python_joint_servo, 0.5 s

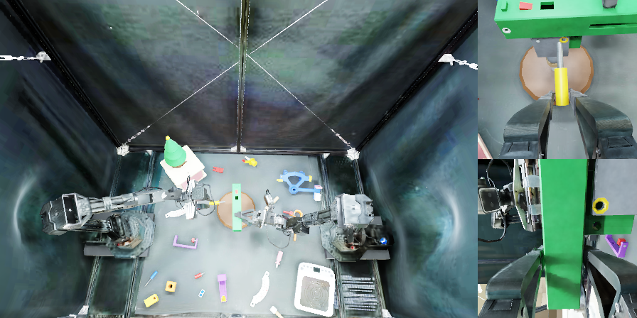R joints -5 14 51 7 -67 86, 56 6 171, 19 98 1, 1 1 -100, 36. L joints 25 -19 51 -55 17 69, 106 115 164, 7 -76 -64, -100 -6 -3, 13. Camera -217 19 1256, 44 -1 -90, 1 -100 2
right.servo_j([-0.079, 0.249, 0.885, 0.129, -1.169, 1.507])
right.gripper.move(0.036)
left.servo_j([0.434, -0.332, 0.887, -0.952, 0.302, 1.200])
left.gripper.move(0.013)

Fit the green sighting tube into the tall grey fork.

right.servo_j([-0.148, 0.257, 0.871, 0.074, -1.166, 1.529])
right.gripper.move(0.000)
left.gripper.move(0.000)
